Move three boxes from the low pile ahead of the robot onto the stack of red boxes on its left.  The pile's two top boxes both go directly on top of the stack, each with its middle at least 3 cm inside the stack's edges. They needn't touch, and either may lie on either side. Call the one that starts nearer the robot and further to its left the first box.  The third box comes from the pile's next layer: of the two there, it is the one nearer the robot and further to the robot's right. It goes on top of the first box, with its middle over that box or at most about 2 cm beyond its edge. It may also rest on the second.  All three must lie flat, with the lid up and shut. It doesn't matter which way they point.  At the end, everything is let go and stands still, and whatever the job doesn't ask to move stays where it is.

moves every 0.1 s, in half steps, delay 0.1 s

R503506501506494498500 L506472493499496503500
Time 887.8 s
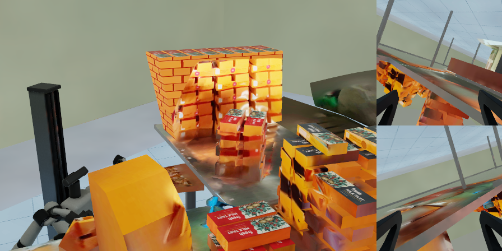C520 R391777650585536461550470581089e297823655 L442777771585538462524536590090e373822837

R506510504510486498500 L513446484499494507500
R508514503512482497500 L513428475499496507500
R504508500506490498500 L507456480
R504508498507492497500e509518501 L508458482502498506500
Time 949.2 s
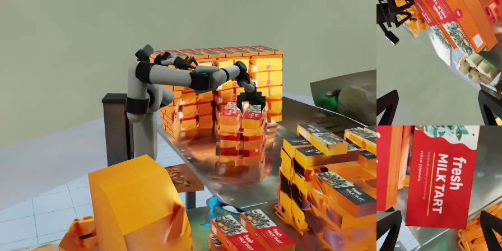C520 R577657727515592536598490484089e510598652 L514623784584547474481572567090e426668789

R475500425488490500500
R477500425488492498500
R479500423488492496500
R477502423490492498500
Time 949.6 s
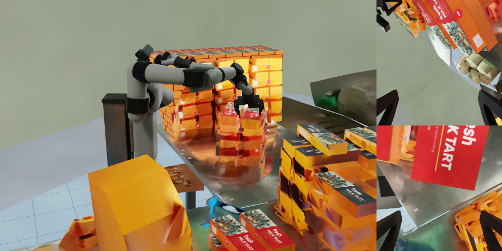C520 R572658711515595528599487492089e503592641 L514623784584547474481572567090e426668789

R477502421488492498500
R475500421488492498500
R475500425488492498500
R477500425490492498500
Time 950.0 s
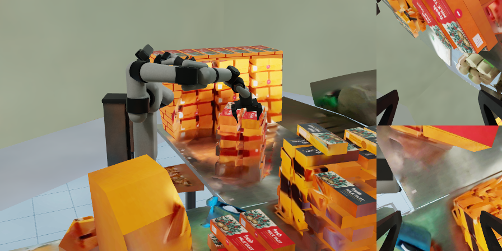C520 R568659698515596522599485498089e497589634 L514623784584547474481572567090e426668789

R475504425490492498500
R475506423490492498500
R477506425490492498500
R477506425490494498500
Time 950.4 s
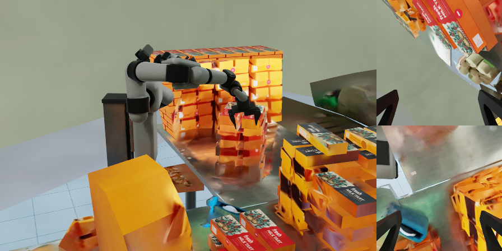C520 R564661682517597515598482507089e488586626 L514623784584547474481572567090e426668789

R477508425490494498500
R475510427490494500500
R477510427490494500500
R477510427492494500500
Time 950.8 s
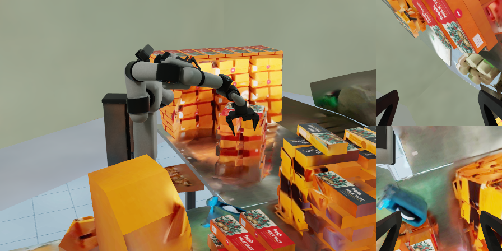C520 R561663670518598510597480512089e480584621 L514623784584547474481572567090e426668789

R477512427492494500500
R477516425492494500500
R477516429492494500500
R479518429492496500500
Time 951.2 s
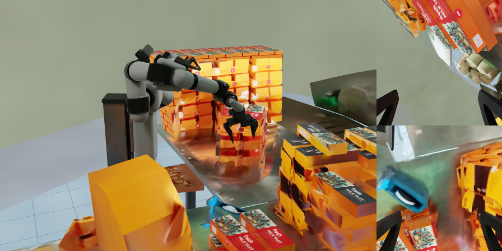C520 R558666654520598505596480519089e472584617 L514623784584547474481572567090e426668789

R479518429492496500500
R481520429494496500500
R483522427494496500500
R485524423494498498500
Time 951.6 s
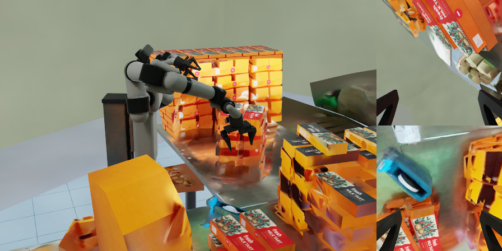C520 R555670642520598501595480525089e466585614 L514623784584547474481572567090e426668789

R483528425494498498500
R483528427496498500500
R485528425496498500500
R485530425494498500500
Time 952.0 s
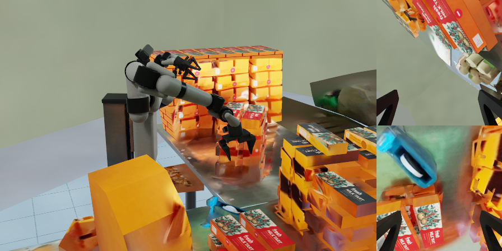C520 R553674628522597498594479528089e462586612 L514623784584547474481572567090e426668789

R483532427494498500500
R485530429496498500500
R485530427496498500500
R481532427494498500500
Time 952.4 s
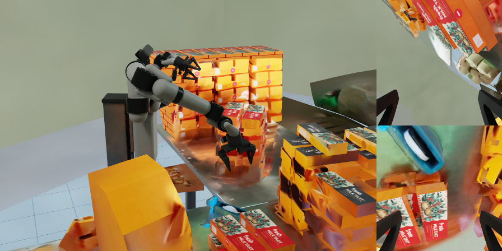C520 R551680614523597495593479532089e461588610 L514623784584547474481572567090e426668789

R481534429
R481532429496498500500
R483532427494498498500
R483530429494498498500
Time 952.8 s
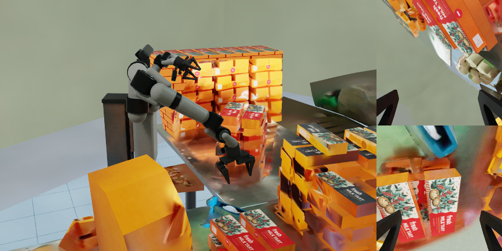C520 R549686600525596491591479535089e461591609 L514623784584547474481572567090e426668789

R483530429496498500500
R481530429496498500500
R483528429496498500500
R485528433496496500500
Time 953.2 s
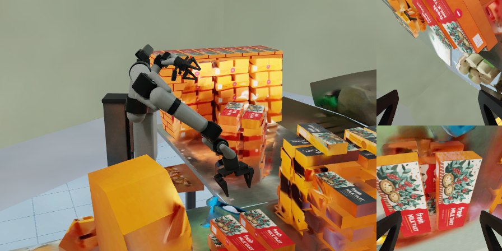C520 R546692587526596489590480538089e463594608 L514623784584547474481572567090e426668789

R485530431494496500500
R485532433494496500500
R487534438
R490534446498498500500
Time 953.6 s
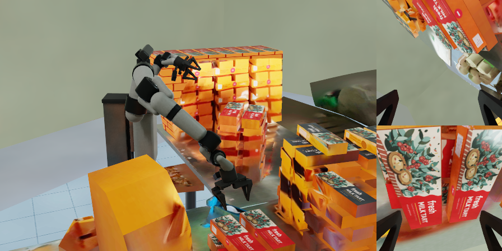C520 R544697571527595485589480540089e466598607 L514623784584547474481572567090e426668789

R490534456498498500500
R491530468
R495524476
R495522482
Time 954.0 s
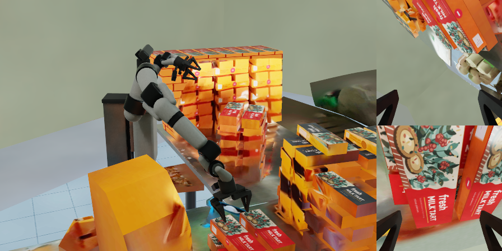C520 R542702563528595484589481541089e470602606 L514623784584547474481572567090e426668789

R495520486
R496516492
R498512492
R498510494
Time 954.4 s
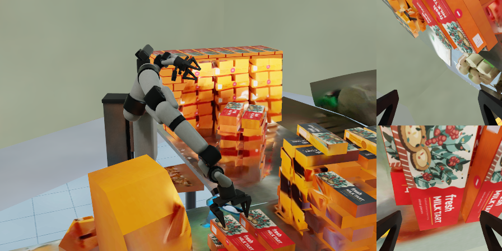C520 R542705561528595484589481541089e472605606 L514623784584547474481572567090e426668789

R498512494
R498510496
R498508496
R498508496
